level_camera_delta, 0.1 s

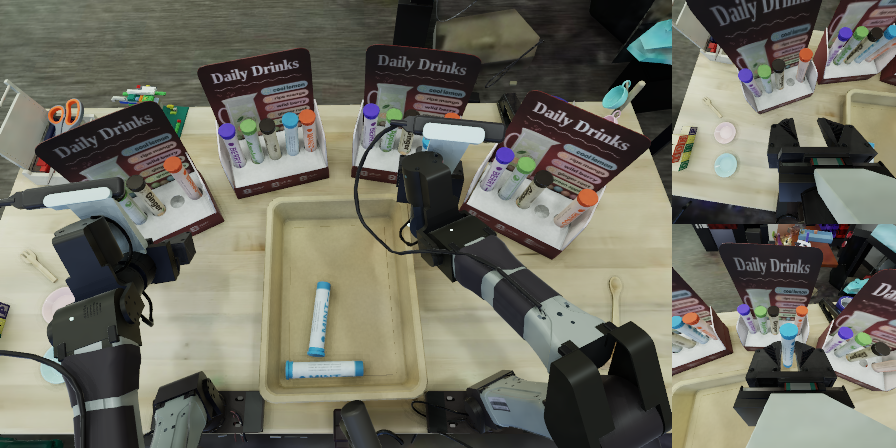R 164 664 446, 16 45 88, 99 -5 -16, 26. L -316 658 281, -10 71 70, 99 1 14, 49. Camera 844, -1 90 43, 100 2 0

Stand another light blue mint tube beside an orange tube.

R505472517515502503483 L500500500500500500501
